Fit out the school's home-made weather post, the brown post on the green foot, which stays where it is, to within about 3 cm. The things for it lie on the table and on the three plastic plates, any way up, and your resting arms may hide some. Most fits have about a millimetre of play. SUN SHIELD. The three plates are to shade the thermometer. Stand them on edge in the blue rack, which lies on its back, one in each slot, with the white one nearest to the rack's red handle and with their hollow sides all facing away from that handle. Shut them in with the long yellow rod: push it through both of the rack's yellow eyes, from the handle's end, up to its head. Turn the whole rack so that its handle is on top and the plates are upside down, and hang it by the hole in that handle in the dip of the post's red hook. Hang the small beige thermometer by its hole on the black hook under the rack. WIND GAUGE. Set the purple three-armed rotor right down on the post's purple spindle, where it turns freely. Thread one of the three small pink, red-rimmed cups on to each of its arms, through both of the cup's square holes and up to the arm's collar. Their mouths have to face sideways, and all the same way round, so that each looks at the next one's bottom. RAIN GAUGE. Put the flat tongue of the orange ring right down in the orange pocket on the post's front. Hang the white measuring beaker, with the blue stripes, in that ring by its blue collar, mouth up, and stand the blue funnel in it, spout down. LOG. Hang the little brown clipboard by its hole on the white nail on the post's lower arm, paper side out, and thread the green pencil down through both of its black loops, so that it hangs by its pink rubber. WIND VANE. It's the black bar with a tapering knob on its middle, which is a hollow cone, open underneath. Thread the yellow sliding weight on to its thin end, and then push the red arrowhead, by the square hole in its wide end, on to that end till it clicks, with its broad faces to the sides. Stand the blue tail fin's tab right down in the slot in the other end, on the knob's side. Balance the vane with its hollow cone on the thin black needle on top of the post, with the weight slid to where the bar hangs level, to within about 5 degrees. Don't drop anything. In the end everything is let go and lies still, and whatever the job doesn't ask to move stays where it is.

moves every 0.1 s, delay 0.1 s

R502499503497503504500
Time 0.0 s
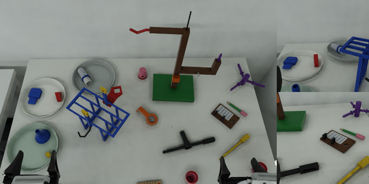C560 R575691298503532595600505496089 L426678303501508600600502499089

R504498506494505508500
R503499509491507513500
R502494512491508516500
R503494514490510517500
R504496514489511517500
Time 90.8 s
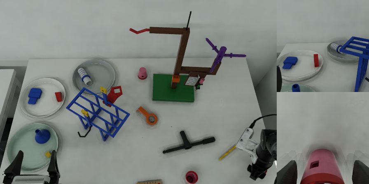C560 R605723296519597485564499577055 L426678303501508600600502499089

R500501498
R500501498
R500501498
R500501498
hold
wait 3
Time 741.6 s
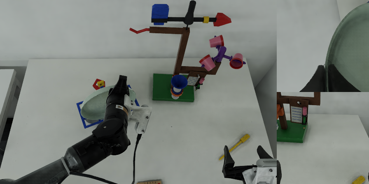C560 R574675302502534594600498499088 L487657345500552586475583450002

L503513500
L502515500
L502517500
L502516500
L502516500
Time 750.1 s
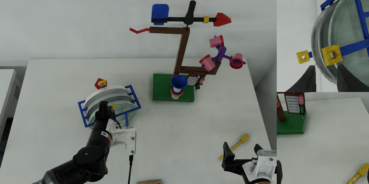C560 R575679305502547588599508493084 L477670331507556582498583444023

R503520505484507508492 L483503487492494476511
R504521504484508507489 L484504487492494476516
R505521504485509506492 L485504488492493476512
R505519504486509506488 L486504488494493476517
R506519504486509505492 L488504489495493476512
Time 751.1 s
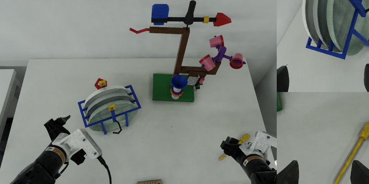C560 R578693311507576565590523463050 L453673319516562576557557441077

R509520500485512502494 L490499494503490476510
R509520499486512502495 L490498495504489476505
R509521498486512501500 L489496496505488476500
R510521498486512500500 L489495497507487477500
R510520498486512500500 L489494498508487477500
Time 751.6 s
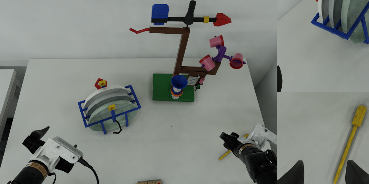C560 R580701314511586549580522445041 L442675312515558580580540455088

R511520496486513499500 L488493499509487478500
R511519496486513498500 L487492499511486478500
R512518494487513497500 L487491500512486480500
R512515492488511496500 L488491501513487482500
R511510490490508496500 L493489505512491486500
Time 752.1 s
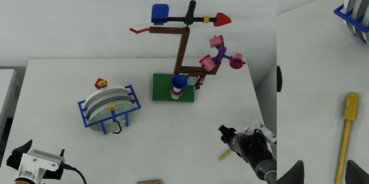C560 R581710317515593534568515429041 L431677306508549587595524478088

R511507489491506496500 L496488506511493487500
R511505488492506495500 L497487507510494489500
R511504487492505495500 L498487507510494489500
R512502486493505495500 L499487508510495490500
R511501485493503495500 L501487509509496491500
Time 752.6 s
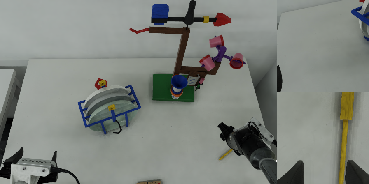C560 R582714319517594528562512422041 L426679303500543590598517492088

R511501484493503495500 L501486509509497492500
R512501483492503495500 L501486509509497492500
R513501482492504495500 L501487508510497492500
R512500482493503495500 L503486509509498492500
R512498483493502495500 L505485511508499493500
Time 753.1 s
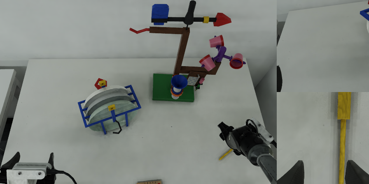C560 R583716319518595525559510420041 L424680302496540591599513498088

R511497483494501495500 L506484512507501494500
R511496483494501495500 L506483512507501495500
R511496483494501495500 L506483513507501496500
R511496483494501495500 L506483513507501496500
R510496485495501495500 L505484512507501497500
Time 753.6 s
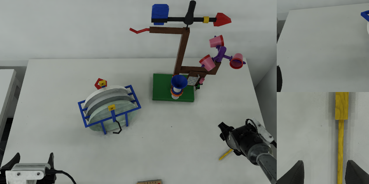C560 R584716318520595523558508419041 L424680302496540592600509500088

R507497488496501497500 L504484509507501498500
R505499491497501498500 L502486506507501499500
R502501494 L502489504505501500500
R501501496 L501494503
R500501497 L500497501
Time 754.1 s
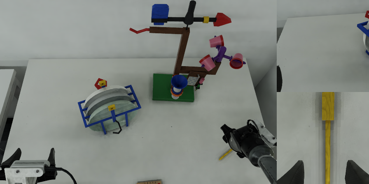C560 R586715315523595520558503418041 L425677304498535594600507499088

hold
hold
hold
hold
hold
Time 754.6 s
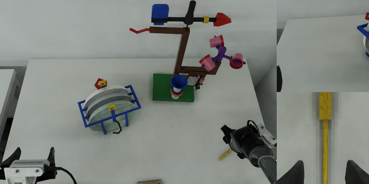C560 R586715315523595519558503418041 L425676305498535594600507500088

hold
hold
hold
hold
hold
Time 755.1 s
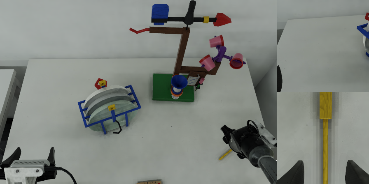C560 R586715315523595519558503418041 L425676305498534594600507499088

R505511500500500500491
R508519500500501500491
R508519501500501500495
R506519504501501500492
R505517505501500500492
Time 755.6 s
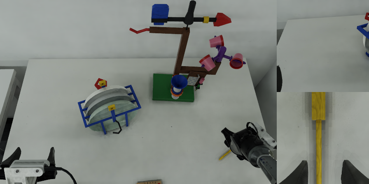C560 R588719314524595518557501418031 L425676305498534594600507499088

R504517505501500501495
R503513504
R503511504
R502510504
R502511504
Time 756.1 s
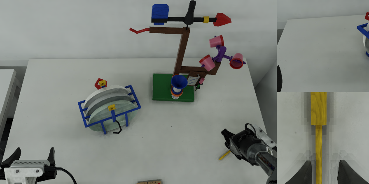C560 R589724315524595519558502418025 L425676304498534594600507499088

R502511504
R502509503
R501505503500500500500
R501502503
R500501502
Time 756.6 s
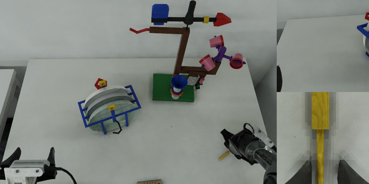C560 R589727316524595519558502419025 L425676304498535594600507499088

R500501502
R500501503
R500501503
R500501503
R500500503
R500499502
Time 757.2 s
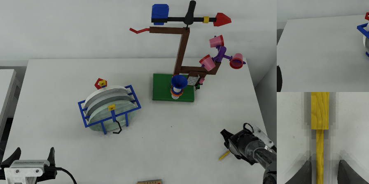C560 R590727316524595519558501419025 L425676304498535594600507499088

hold
hold
hold
R500500501500501500475
R499500501500500500475
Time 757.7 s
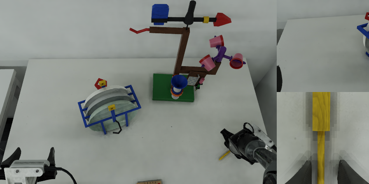C560 R590727316524595519558501419019 L425676304498535594600507499088

R499500500500501500488
R499500500500500500495
R500500500500500500495
R499500500500500500495
R499485501501501500495 L505498504497501498500
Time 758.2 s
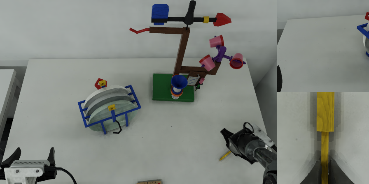C560 R590727317524595519558502419006 L425676304498535594600507499088

R500470503502502500495 L509497507493503497500
R500470503 L509498508493503497500
R493472502505495500495 L516499510491505494500
R485476502508490500495 L522499512490506492500
R479474506513485500495 L525497515488507490500
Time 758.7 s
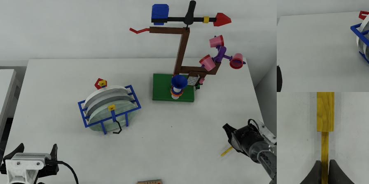C560 R589718318524594523558506419006 L429674307503541591600503495088

R475474509516483500495 L524496516488506490500
R471474513518482501495 L527495517487507490489
R469473516519482502495 L532495517487509490489
R467473517520482503495 L535494518487510490487
R466473518521481503495 L535494519487509490492
